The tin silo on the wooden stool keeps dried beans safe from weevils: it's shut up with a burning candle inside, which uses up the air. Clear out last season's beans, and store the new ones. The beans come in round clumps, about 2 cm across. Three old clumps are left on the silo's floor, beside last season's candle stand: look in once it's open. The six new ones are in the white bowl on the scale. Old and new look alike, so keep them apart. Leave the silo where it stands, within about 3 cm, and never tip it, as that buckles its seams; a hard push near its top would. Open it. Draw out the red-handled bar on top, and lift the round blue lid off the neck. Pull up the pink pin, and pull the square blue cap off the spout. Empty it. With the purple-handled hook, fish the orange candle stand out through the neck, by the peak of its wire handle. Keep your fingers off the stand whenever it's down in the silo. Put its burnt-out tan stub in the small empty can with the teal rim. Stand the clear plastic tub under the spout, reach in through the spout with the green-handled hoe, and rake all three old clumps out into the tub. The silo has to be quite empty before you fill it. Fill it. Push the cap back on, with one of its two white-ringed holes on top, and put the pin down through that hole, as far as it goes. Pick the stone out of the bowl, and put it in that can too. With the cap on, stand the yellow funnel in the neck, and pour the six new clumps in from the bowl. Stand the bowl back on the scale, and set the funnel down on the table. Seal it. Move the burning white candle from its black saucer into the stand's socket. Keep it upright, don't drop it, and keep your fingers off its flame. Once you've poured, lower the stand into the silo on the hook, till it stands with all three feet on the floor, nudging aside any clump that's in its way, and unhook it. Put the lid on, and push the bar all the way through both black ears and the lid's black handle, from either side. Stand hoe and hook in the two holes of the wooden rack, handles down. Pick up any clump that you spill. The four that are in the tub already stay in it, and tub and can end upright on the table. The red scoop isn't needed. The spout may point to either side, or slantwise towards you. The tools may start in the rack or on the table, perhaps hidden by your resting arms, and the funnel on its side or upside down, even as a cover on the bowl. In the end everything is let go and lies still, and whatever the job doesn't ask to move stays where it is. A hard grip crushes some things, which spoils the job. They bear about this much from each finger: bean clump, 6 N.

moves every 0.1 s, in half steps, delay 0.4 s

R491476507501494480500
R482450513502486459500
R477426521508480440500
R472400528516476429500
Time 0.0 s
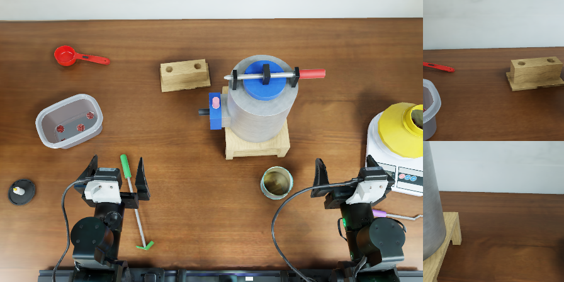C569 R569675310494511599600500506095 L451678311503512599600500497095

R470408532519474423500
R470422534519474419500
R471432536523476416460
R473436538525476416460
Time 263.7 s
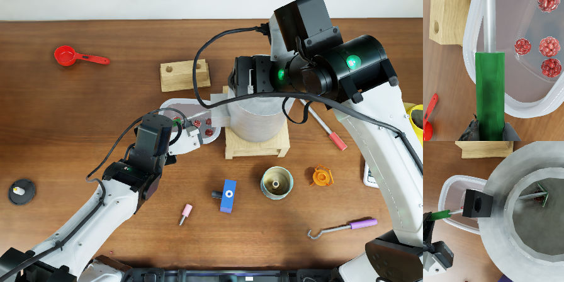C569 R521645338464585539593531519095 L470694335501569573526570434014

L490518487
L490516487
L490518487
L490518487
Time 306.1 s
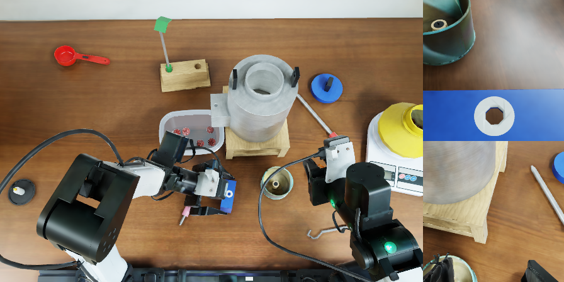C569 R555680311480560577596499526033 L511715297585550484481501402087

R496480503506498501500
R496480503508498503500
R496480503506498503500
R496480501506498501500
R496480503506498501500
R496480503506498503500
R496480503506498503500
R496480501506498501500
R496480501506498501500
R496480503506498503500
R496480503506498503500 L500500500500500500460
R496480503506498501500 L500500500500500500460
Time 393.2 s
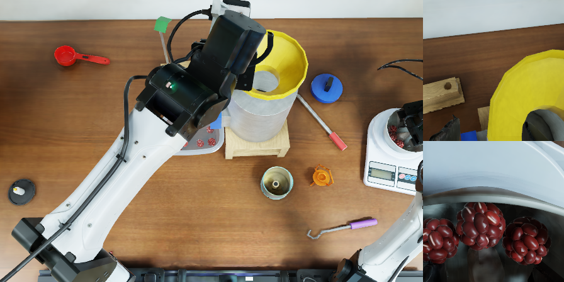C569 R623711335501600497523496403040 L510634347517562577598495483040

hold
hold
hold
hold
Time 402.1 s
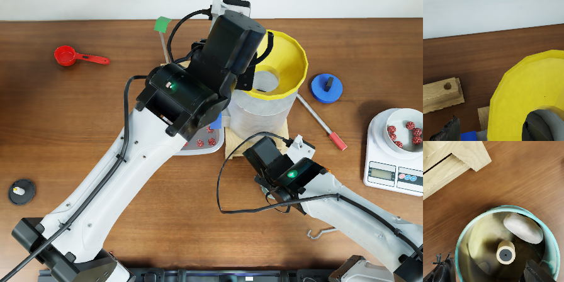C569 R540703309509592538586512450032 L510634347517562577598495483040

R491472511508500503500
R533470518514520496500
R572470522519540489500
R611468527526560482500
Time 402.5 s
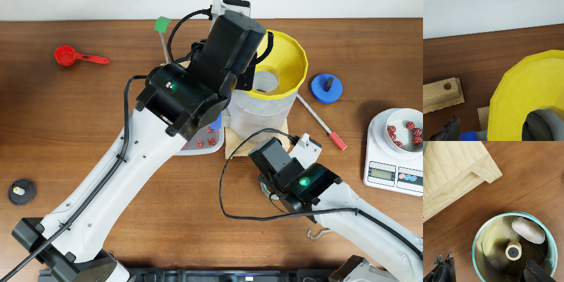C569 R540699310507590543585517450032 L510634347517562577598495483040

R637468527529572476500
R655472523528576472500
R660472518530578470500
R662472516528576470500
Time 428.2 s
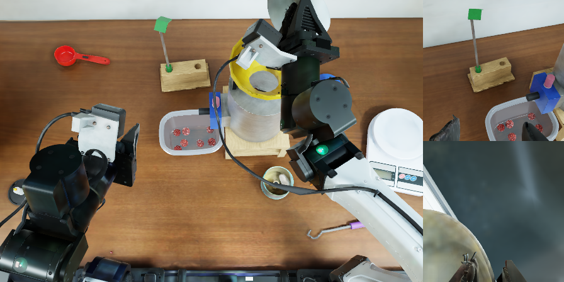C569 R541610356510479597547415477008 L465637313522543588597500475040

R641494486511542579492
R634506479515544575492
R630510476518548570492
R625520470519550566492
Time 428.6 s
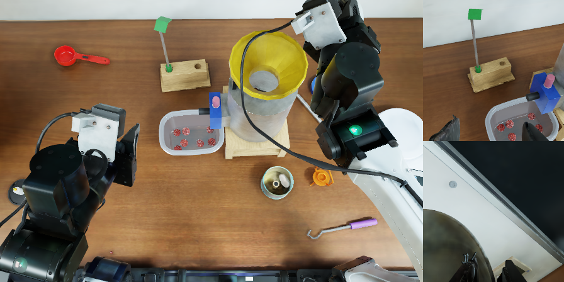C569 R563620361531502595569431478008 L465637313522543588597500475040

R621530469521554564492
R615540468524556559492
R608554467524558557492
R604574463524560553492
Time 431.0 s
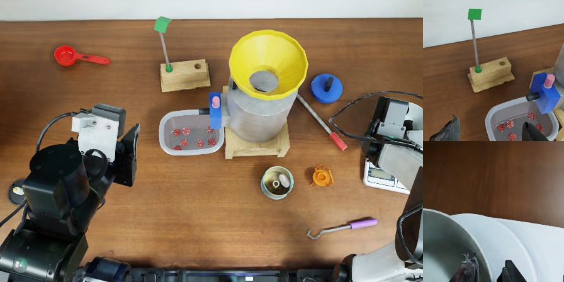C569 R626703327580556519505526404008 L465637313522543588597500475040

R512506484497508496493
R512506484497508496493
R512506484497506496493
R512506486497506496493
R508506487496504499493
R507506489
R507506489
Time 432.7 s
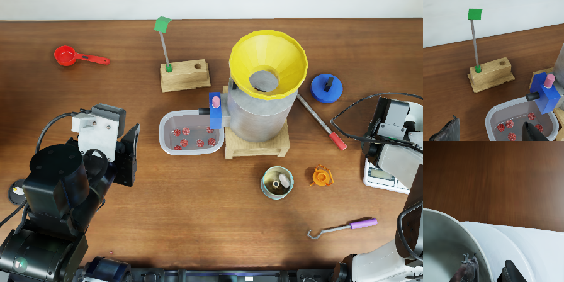C569 R627703326582555518502528404008 L465637313522543588597500475040

R501504494496500499517 L590456508494554515500
L610434507496566517500
R499498504 L620430507496572515500
R499498504 L627434511498574512500
R499498504 L633448514497574510500
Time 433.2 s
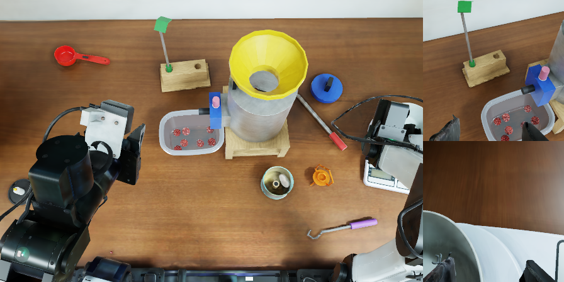C569 R628704325582555516501526403032 L471637315529550581593503465040

R499498504 L637458513499574508500
R492476503502498500500 L635470513503572504500
R484452502504498497500 L633482516506568499500
R478426505510498497500 L629504514507560495500
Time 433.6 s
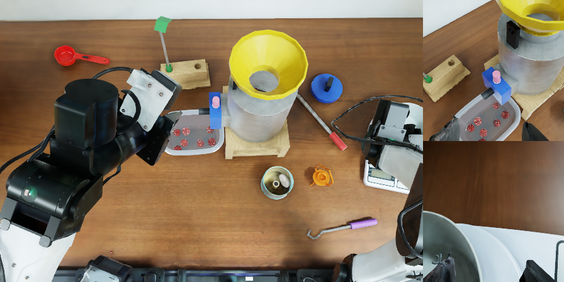C569 R628704325582555516501526403032 L489632319550561561575505434040

R478402515519500493500 L625514513511556492500
R477390525527500492500 L606518507513544490500
R480388531531500490500 L589516502515536490500
R488410530529500492500 L557504490511524492500
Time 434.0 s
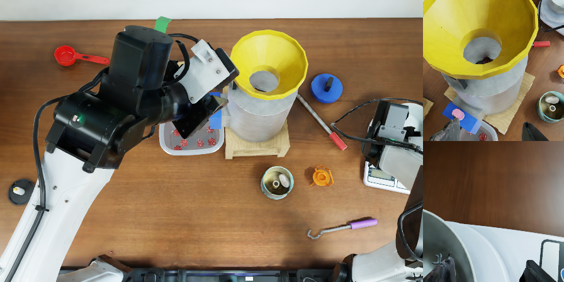C569 R627703321582557511501519402032 L509633325565564541550505413040

R492432527523500495500 L534508483504516497500
R495448523520500495500 L520508487500510498500
R495452525520500497500 L517504490500508498500
R495452525520500497500 L517506490500508498500
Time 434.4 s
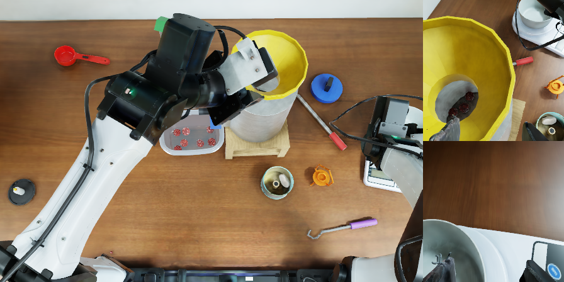C569 R624693321583554514502523403032 L523636328574559533534509406040

R495452525520500497500 L517504490500508500500
R493452525520500497500 L515506490500506500500
R494452527520500497500 L515504490500506500500
R496452527520498497500 L515504490500506498500
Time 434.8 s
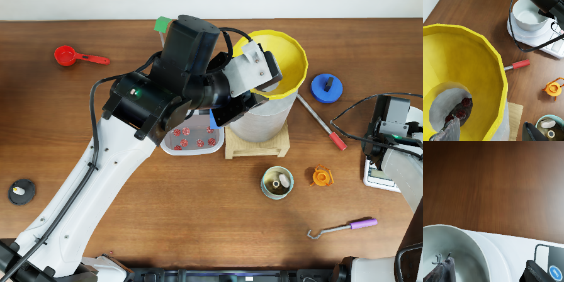C569 R624693321583554514502523403032 L523636328575558532533509406040

R496452527520498495500 L515504490500506498500
R495454525520498495500 L515504490500506500500
R495454525520498497500 L514502488500506498500
R495454525518498497500 L515502490500506498500
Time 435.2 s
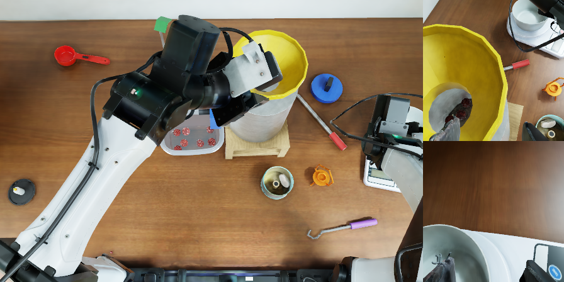C569 R624692321583554514501523403032 L523636328575558532532510406040

R495454525518498497500 L514502488500506498500
R495454525518498497500 L514502488500506498500
R495454525518498497500 L514502488500506498500
R495454525518498497500 L514500488500506498500
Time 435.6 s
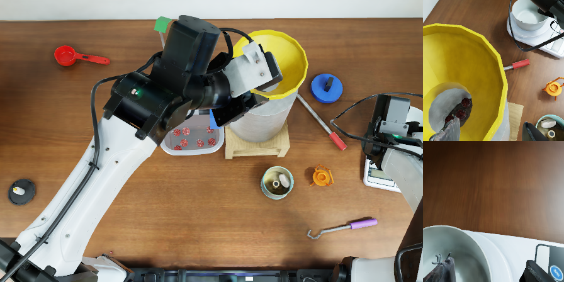C569 R624692321583554514501523403032 L523637328575559532532510406040

R495454525518498497500 L515500490500506498500
R495454525518498497500 L513500490
R495462521516498498500 L511500492
R496478513510500499500 L511500492
R497492506 L511500492
R499496504 L511500492
R499496504 L511500492
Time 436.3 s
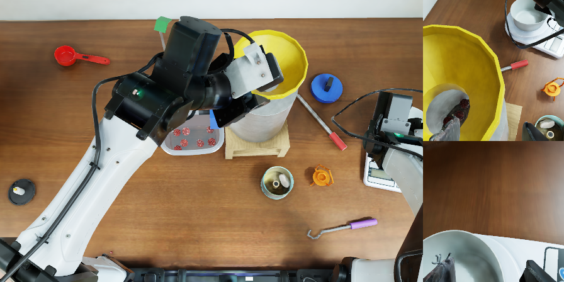C569 R624688323584552517502529404032 L524637327575558531532509406040

L507500495
L504502497
hold
hold
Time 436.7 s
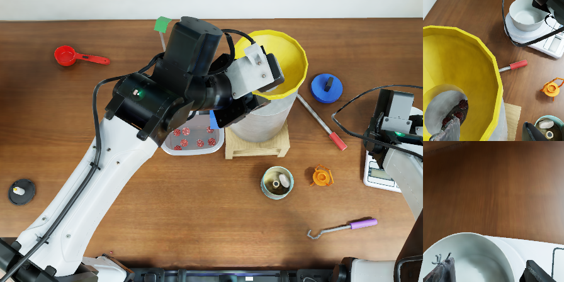C569 R624687324584552518502530405032 L525637327576558530531509405040

hold
hold
hold
hold
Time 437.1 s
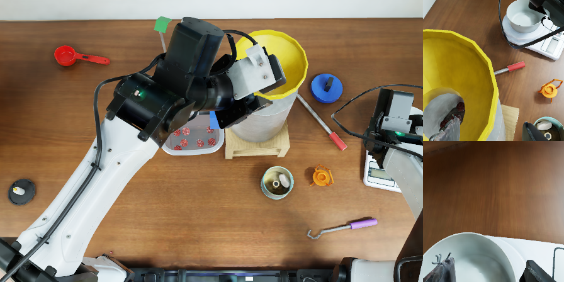C569 R623687324584551518502531405032 L525637327576558530530509405040

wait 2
L506504501
L510506503
L513512504
L511514507
L511514507
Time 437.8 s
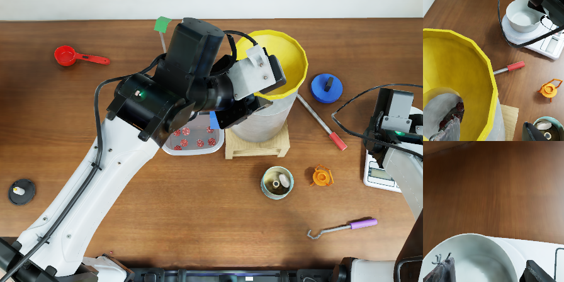C569 R623686324584551518502531405032 L525637326576558530530509405040

L511512509
L509512509
L510514511498494502500
L510514511498494502500
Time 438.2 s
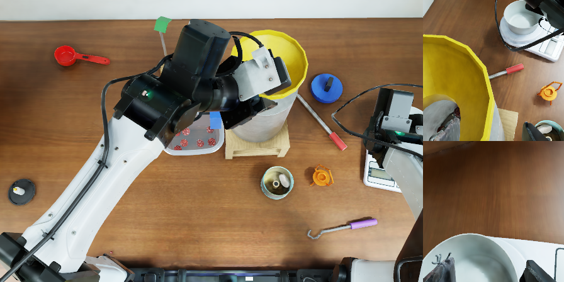C569 R623686324584551518502531405032 L528638327577557528528510405040

L510516511498494502500
L508516511498492502500
L508516511496492503500
L508514511496492503500
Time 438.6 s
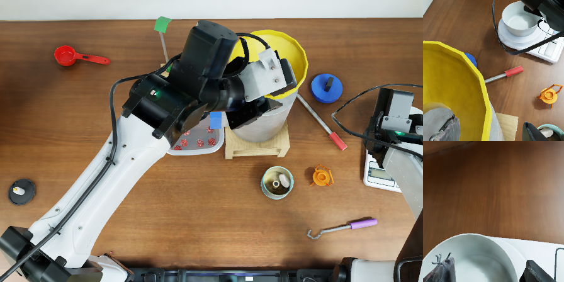C569 R623686324584551518502531405032 L531640327577557528527510404040

L508514513496492503500
L508512513498492502500
L508512513498492502500
L508512513498492500500
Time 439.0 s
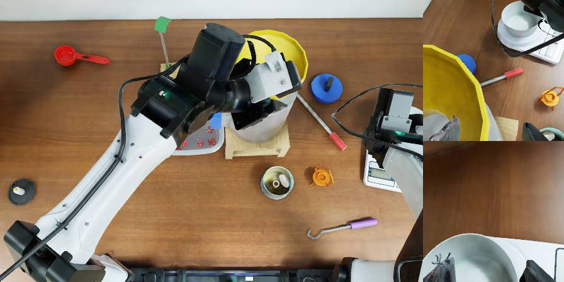C569 R623686324584551518502531405032 L533642328577557528527510404040

L508512513498492500500
L503512510496492503500
L499508508496494503500
L497504508496494503500
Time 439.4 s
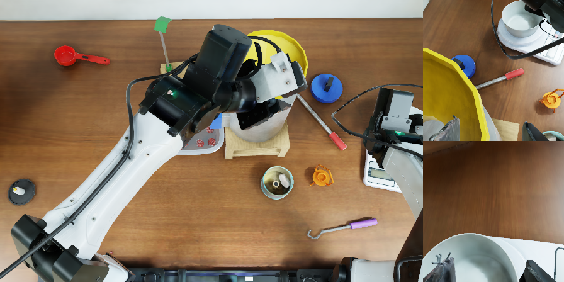C569 R623687324584551518502531405032 L535643328577557528527511404040

L495502509498494502500
L495500507498494500500
L495498507498494500500
L495498507498494500500
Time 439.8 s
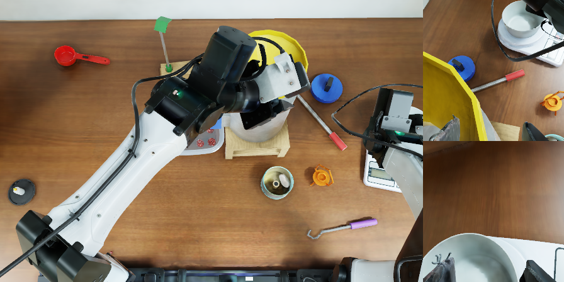C569 R623687324584551518502531405032 L536645329577557528527510404040

L495498507498494500500
L495498507498494500500
L495498507498494500500
L495498507498494500500
L495498507500494502500
L495498505
L497496505
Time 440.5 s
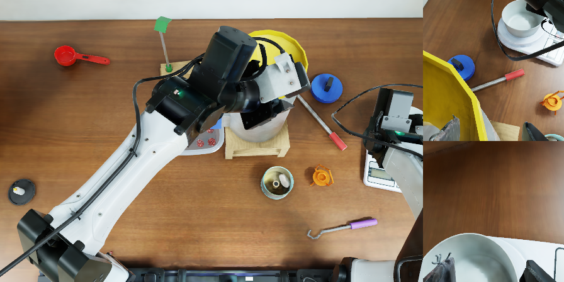C569 R623687324584551518502531405032 L536645329577558528527510404040

L496496503
L496496503
L498496502
L498496502
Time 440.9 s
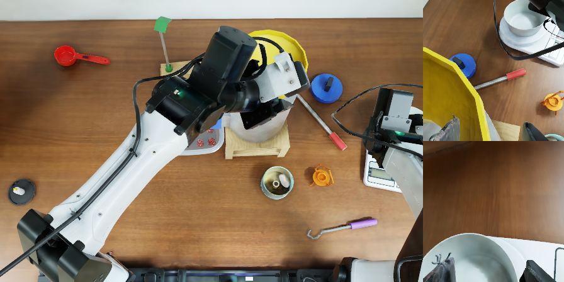C569 R623687324584551518502531405032 L536645329576558529529510405040

L498496502
L498496500
L498496500
L498496500
L498496500
L498496500
L498496500
L500494500500500500460
L500494500500500498460
L500494500500500498485
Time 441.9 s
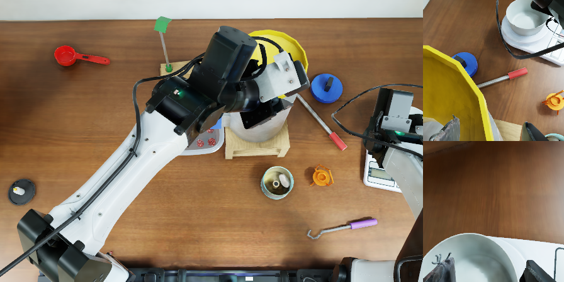C569 R623687324584551518502531405032 L536645330576558530529510405040

L497500505500498500493
L497500505500498500493
L497500505500498500493
L497500505
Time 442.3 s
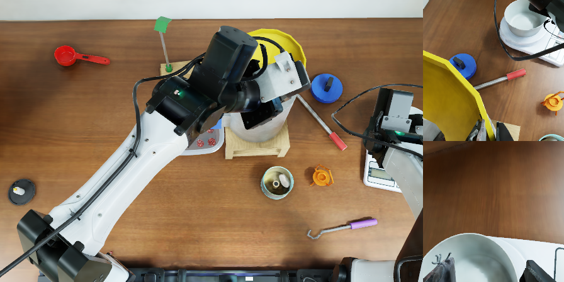C569 R623687324584551518502531405032 L536645329576558529529510405008

L497500505
L494482501
L492464497502498498493
L491446495505498495493
L489430493507500493493
L489418491509500491493
L490410489510502488494
L492410489510502488494
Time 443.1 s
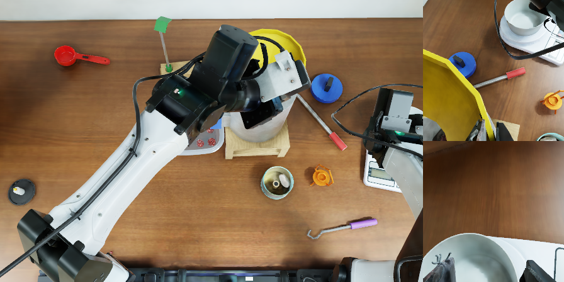C569 R623687324584551518502531405032 L535644329575559529529509405008

L492406489512502488494
L495424493512502488494
L497446496511502490494
L497464494507504493494
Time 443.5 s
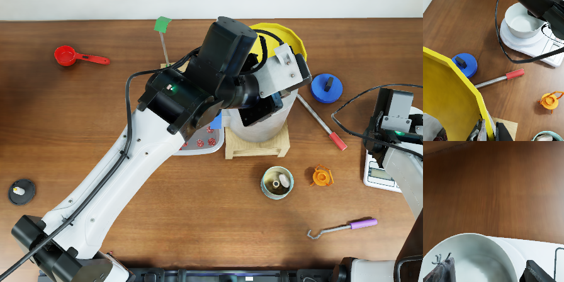C569 R623687324584551518502531405032 L534637328575559530530509405007

L497464494507504493494
L472450504511498492494
L448436515513494492494
L440428517515492492494
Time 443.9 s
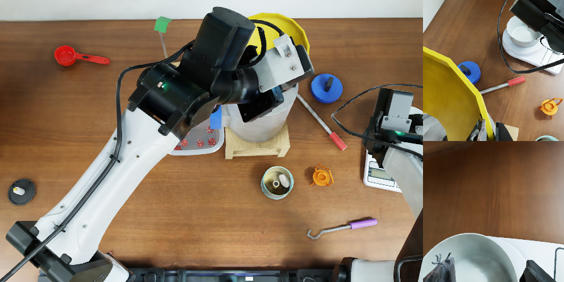C569 R623687324584551518502531405032 L534632327576557531531510405007

L430428516519490489494
L422434509519490489494
L410444509517488490494
L434460501513494492494
L440482502509494495494
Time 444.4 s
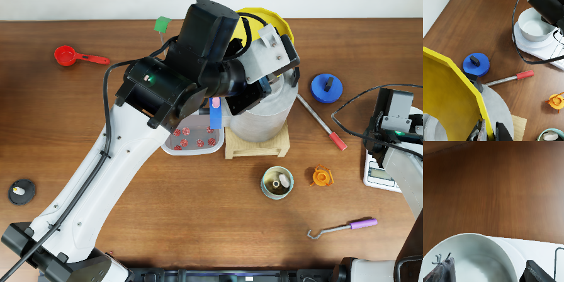C569 R623687324584551518502531405032 L526630332573558536538510408007

L436498505507494495494
L420504509508488497494
L442490502510494497494
L445490500512494496494
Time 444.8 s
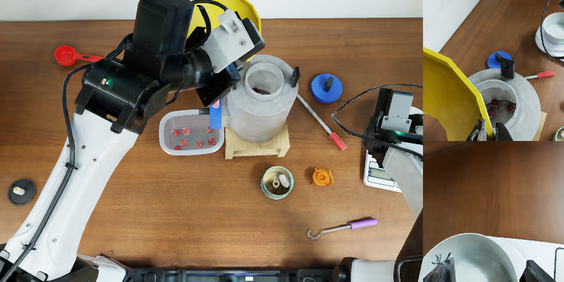C569 R623687324584551518502531405032 L514626335571554545547511412007

L441500500509492495494
L426512504507488495494
L448502501508494497494
L452506501508494497494
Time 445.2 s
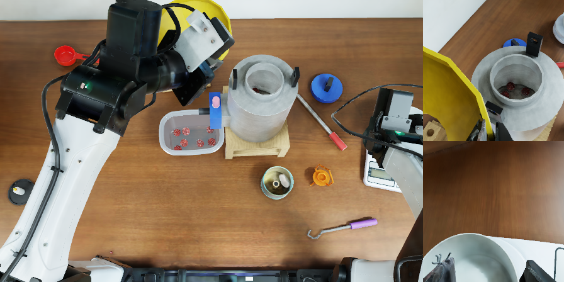C569 R623687324584551518502531405032 L503630339567555550555510417007

L448512501508492497494
L432522504506488497494
L452510501508494499494
L456510500508494499494
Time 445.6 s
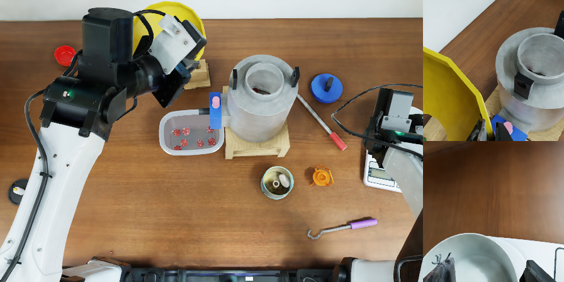C569 R623687324584551518502531405032 L493635342562555556562508422007

L452516503508492499494
L438526505508488499494
L456516500508494499494
L458518500506494499494
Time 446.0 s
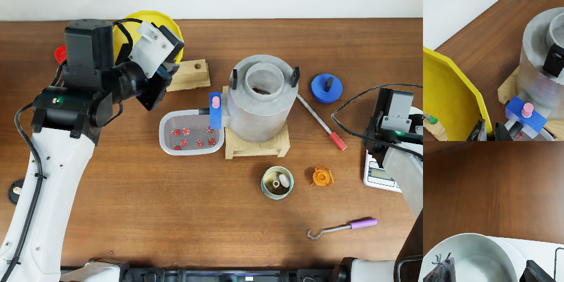C569 R623687324584551518502531405032 L484642344557556560569506428007

L456520504508492499494
L444532506508488499494
L460520500506492499494
L460522502506492499494
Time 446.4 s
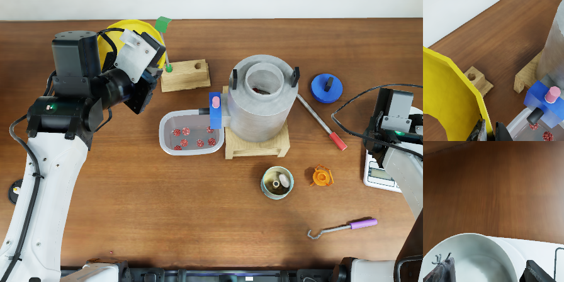C569 R623687324584551518502531405032 L475650346551558564575505435007

L456524506508490501494
L445542508504486501494
L460530504502490502494
L461534508502488502494
